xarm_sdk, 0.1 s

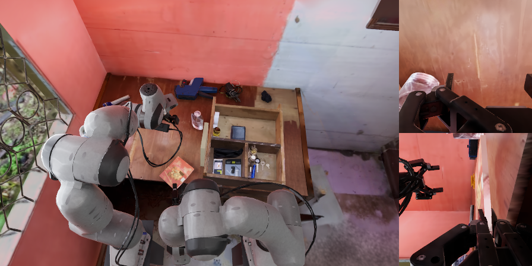R 232 111 40, 99 15 -1, -1 -1 -100, 8. L 534 165 146, 16 -7 -99, 25 97 -3, 88. Camera -134 -18 1224, 49 1 -87, 1 -100 0
right.set_servo_cartesian([232.2, 111.3, 39.8, -90.4, -0.3, -81.5])
right.set_gripper_position(75)
left.set_servo_cartesian([534.1, 164.5, 146.4, -178.5, 9.6, 166.0])
left.set_gripper_position(849)

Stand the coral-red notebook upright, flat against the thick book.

right.set_servo_cartesian([233.3, 113.0, 44.2, -90.0, -0.2, -81.6])
right.set_gripper_position(2)
left.set_servo_cartesian([533.9, 164.6, 146.4, -178.5, 9.6, 165.9])
left.set_gripper_position(850)
